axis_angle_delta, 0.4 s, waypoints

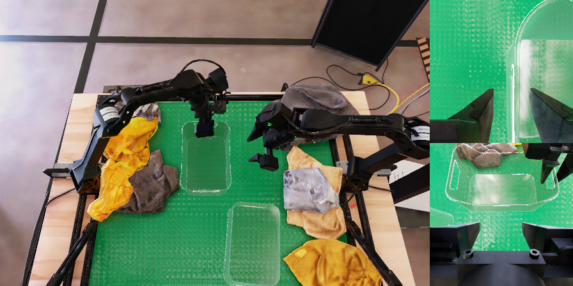R 79 -96 145, -1 60 -80, 100 0 -1, 66. L 202 39 85, -10 -23 -97, -99 0 11, 29. Camera -303 23 1024, 42 0 -91, -1 -100 0

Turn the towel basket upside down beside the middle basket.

right position: 0.0 0.0 0.0; rotation: 0.68 -0.07 0.73 0.1; gripper: 6.7
left position: 0.4 1.0 3.8; rotation: 0.02 0.33 -0.94 0.1; gripper: 3.6
